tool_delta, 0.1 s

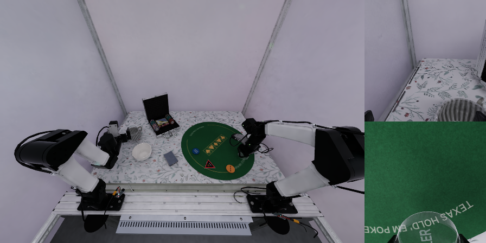R 367 597 398, -3 100 7, 88 -1 47, 56. L -413 510 531, -23 3 97, 97 9 22, 95. Camera 651, -1 64 77, 100 1 0

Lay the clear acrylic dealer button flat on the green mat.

R494500532502499497488 L500500500500500500500
